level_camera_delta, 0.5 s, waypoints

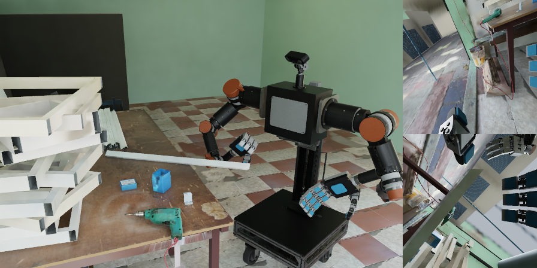R 248 818 1842, -32 27 -91, -1 96 28, 74, tips -100 -52 143, -121 -142 145, -95 -161 142, -66 -175 139. L 585 858 1343, -41 39 -82, -87 9 48, 145, tips -104 36 147, -157 205 127, -127 222 126, -95 235 127. Base. Head -22 36. Camera 856, 0 34 94, 100 0 0

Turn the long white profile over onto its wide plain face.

R463514454500498500502t500500500i500500500m500501500r500500500 L500500500500500500499t500500500i500499500m500500500r500500500 B500500500 E500500
